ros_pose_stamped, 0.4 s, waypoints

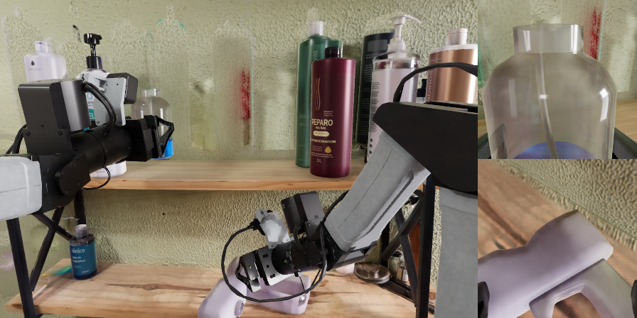R 365 -44 89, 69 49 -53, 58 -81 0, 98. L 321 149 392, 91 -39 14, -39 -92 2, 67. Camera -229 9 438, 98 -3 -19, -3 -100 -2
right_pose: {position: {x: 0.3646, y: -0.0445, z: 0.0895}, orientation: {x: -0.833, y: -0.267, z: -0.462, w: 0.148}}
right_gripper: {position: 0.0978}
left_pose: {position: {x: 0.3210, y: 0.1491, z: 0.3919}, orientation: {x: 0.644, y: -0.124, z: 0.738, w: 0.159}}
left_gripper: {position: 0.0670}

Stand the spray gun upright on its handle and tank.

right_pose: {position: {x: 0.3533, y: -0.0244, z: 0.0934}, orientation: {x: -0.891, y: -0.144, z: -0.430, w: 0.030}}
right_gripper: {position: 0.0982}
left_pose: {position: {x: 0.2981, y: 0.1553, z: 0.4244}, orientation: {x: 0.615, y: -0.150, z: 0.751, w: 0.187}}
left_gripper: {position: 0.0260}
